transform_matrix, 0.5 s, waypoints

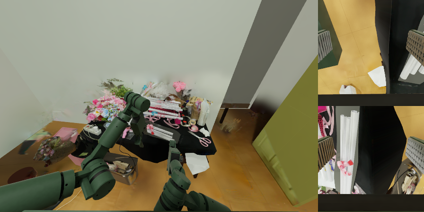R 485 -65 123, 71 -1 -70, -69 13 -71, 85. L 553 102 147, 11 -9 -99, 98 -18 12, 85. Base. Head 0 32. Camera 106 2 696, 85 0 -53, 0 -100 0
right matrix: -0.102 -0.694 0.713 0.485 -0.991 0.131 -0.014 -0.065 -0.083 -0.708 -0.701 0.123; gripper: 0.085
left matrix: 0.191 0.976 0.109 0.553 0.979 -0.181 -0.094 0.102 -0.072 0.124 -0.990 0.147; gripper: 0.085
base: 0.000 0.000 0.000
head: 0.000 0.555

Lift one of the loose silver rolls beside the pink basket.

right matrix: -0.102 -0.694 0.713 0.485 -0.991 0.131 -0.015 -0.065 -0.083 -0.708 -0.701 0.123
left matrix: 0.191 0.976 0.107 0.553 0.979 -0.181 -0.095 0.102 -0.073 0.123 -0.990 0.147
base: 0.025 0.000 -0.002
